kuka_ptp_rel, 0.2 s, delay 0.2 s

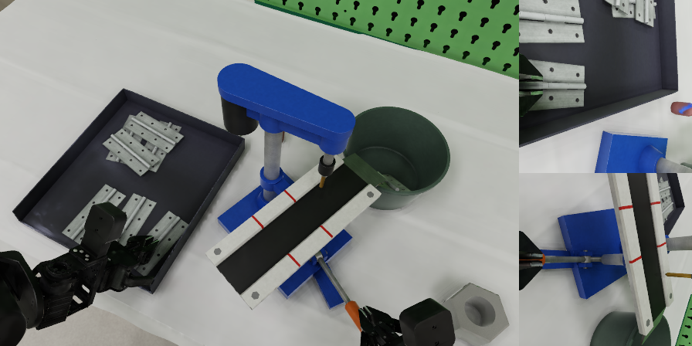R joints 11 -45 11 -123 -24 42 27, 410 -181 121, 49 59 -64, 76 -64 0, 0. L joints 26 26 -7 -122 28 45 15, 379 222 23, 72 -11 -68, -15 -99 0, 7. Camera 216 -96 772, 46 23 -86, 45 -89 0

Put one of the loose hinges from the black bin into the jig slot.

L: PTP_REL {A1 0.24, A2 0.04, A3 2.21, A4 -5.23, A5 2.60, A6 5.32, A7 1.67}
L: GRIP(0.0)
